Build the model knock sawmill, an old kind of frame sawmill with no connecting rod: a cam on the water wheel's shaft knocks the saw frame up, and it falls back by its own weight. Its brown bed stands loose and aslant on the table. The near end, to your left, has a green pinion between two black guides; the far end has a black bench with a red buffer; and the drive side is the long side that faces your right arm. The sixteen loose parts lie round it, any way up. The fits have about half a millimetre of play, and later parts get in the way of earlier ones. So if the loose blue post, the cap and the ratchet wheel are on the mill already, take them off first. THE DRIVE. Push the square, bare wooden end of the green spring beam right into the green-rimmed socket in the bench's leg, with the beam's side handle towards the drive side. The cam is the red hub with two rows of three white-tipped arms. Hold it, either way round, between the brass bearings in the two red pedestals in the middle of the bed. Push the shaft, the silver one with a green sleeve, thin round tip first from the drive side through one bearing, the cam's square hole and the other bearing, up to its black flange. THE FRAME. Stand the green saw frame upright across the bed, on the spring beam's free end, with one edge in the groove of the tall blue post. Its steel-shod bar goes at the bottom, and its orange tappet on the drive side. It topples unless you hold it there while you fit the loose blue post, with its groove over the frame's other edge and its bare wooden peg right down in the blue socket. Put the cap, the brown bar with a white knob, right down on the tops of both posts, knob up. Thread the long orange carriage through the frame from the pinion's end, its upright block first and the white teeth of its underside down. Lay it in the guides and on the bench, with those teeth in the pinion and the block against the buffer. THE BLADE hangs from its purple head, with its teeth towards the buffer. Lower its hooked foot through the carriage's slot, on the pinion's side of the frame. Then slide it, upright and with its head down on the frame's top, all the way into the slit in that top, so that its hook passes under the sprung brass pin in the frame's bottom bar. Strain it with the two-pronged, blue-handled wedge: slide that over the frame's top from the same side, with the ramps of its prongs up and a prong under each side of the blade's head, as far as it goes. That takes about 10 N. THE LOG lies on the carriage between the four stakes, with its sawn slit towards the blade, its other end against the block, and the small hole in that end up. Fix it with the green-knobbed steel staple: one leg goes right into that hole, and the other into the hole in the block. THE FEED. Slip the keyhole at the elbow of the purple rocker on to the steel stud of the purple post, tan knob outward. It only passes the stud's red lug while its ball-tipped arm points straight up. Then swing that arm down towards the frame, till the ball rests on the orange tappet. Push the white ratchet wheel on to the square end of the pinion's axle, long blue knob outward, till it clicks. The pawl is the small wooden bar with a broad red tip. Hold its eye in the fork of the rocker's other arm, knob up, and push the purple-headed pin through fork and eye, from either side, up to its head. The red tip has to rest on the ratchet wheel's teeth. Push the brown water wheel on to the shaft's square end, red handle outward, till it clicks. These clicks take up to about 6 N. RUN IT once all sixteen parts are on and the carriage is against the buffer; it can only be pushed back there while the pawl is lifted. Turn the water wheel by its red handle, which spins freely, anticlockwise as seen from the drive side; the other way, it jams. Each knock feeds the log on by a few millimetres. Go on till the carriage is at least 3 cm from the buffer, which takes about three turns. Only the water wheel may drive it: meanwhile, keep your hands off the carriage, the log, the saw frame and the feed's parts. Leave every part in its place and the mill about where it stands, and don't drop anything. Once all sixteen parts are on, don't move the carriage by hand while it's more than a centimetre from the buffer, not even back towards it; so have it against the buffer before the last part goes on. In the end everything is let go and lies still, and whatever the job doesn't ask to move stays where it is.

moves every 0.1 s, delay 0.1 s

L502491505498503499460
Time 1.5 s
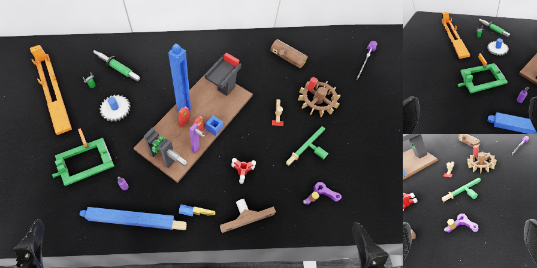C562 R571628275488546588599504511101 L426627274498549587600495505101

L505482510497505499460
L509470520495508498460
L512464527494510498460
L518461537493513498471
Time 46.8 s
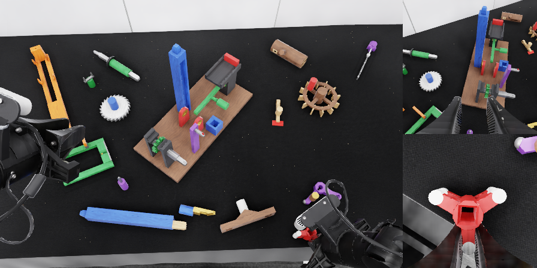C562 R554673276483596524583500556009 L455604304539562568588497453022

R501500500500500500525
R501495498500500500517 L507503508501501501500
R502489497 L514507515502502501500
R503482495 L523511522503504502500
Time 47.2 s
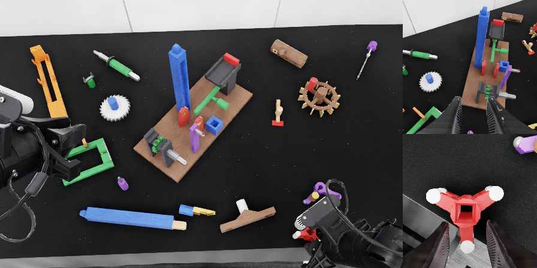C562 R555672276484596524583500556032 L457605306538562568588498453022

R503477494 L529514525504505502500
R503481494 L524512520504504502500
R503482494 L526512518504505501500
R503482494 L531515517504506501500
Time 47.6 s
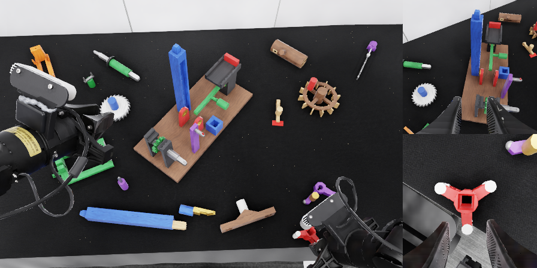C562 R555666275483596524582500557032 L464610313540562568586501449022

R503480494 L535515517505508501500
R500479500501500502500 L537517514505509501500
R496479505503501503500 L539518511506509501500
R493479509504501504500 L540518508506510501500
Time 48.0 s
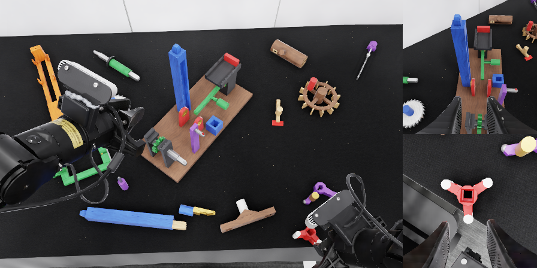C562 R555660275482595525583501556032 L476617320545559567580506441022

R495485506503500503500 L527512505504507501500
R492483511504500504500 L527512502503507500500
R489480517506501505500 L531514499503508500500
R486475523508501506500 L538518498504510500500
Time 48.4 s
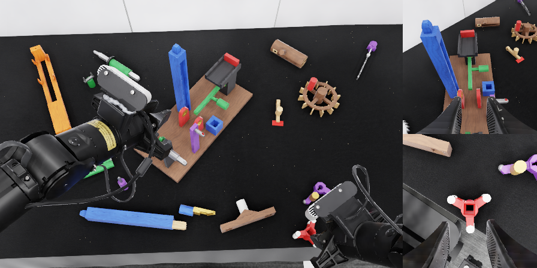C562 R552654279478593530583502556032 L486622322550557565575509434022

R489482518506500505500 L527514498503508500500
R490478517506500505500 L527514495502508499500
R489472518507500506500 L530515491502510499500
R488464521509501507500 L536519489503512499500
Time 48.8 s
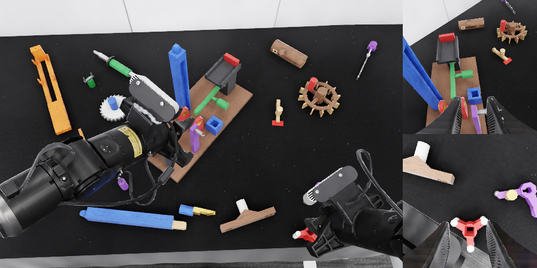C562 R549647284472589536583503556032 L496628321556556561568511428022

R491473516507501505500 L526514491502509500500
R492473515507500505500 L526514489502509500500
R493469517508501505500 L528516486502510500500
R492463520509501506500 L534520482502512499500
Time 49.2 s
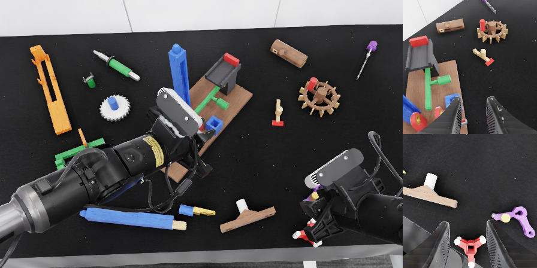C562 R546638290468584543583504555032 L505634319562555556560512421022

R494472514507500505500 L524514486501509499500
R495472514507500504500 L523514484501509498500
R495468515508500505500 L525516480501510498500
R494460518510501506500 L530520476500513498500
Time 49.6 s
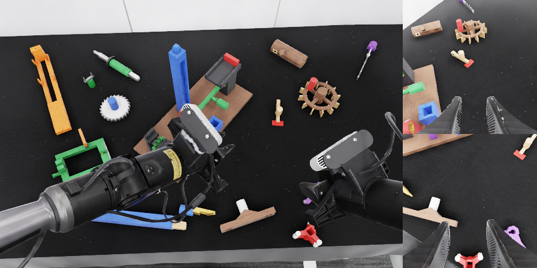C562 R544629294464579549584504555032 L513640315567554550553512416022

R495471512508500504500 L522514482500509499500
R496472511507500504500 L520514479500510499500
R498469512508501504500 L521516475500511499500
R498463514510501505500 L524520470499513498500
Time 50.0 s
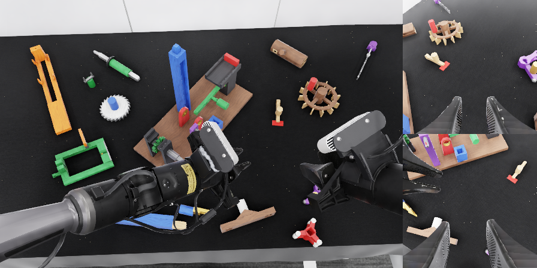C562 R543618298460572557584504554032 L521647308574554541542511410022

R498473510507501503500 L517514478499509499500
R499476509506500503500 L515514476498509498500
R499476508506500503500 L514515470498511498500
R500473509507500503500 L516519464497513498500
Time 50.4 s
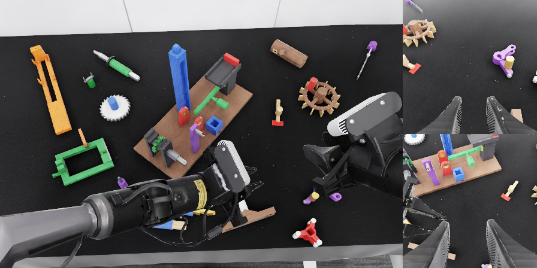C562 R542610301458567562584503554032 L527653300579553531531509405022

R499479506505500502500 L512514473498510499500
R499482505505500502500 L510513471498510499500
R500484504504501502500 L509514467497511498500
R500483505505501502500 L509516463496512498500
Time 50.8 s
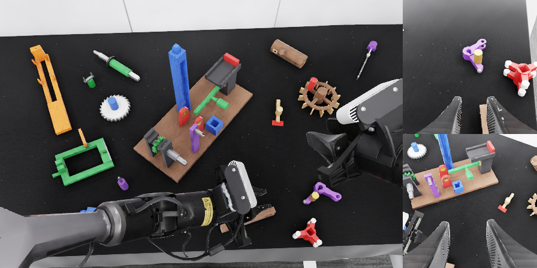C562 R542604303457563565584502554032 L531659291582553520520506402022

R500487504504501502500 L506512472497509499500
R500491503 L509510479498507499500
R501494502 L512510483498505499500
R501495502 L513510485498505499500
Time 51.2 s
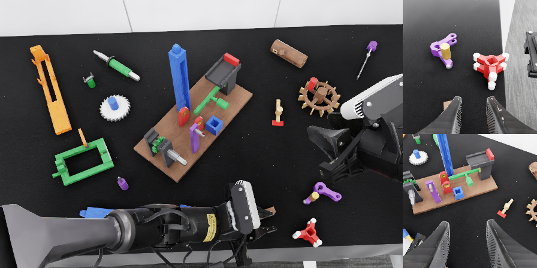C562 R542602303456561566584502554032 L533664282584553510510503401022

R501495502 L513506488499504498500
R501495502 L511501492499503498500
R500496501 L511499496
R500498501 L511499498
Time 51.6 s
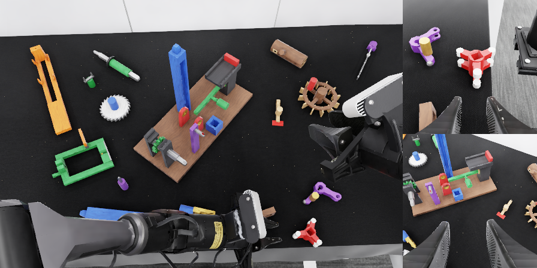C562 R542601304456560567585502553032 L536667280584554506507501400022

L512499499
L511499499
L511499500
L511499500
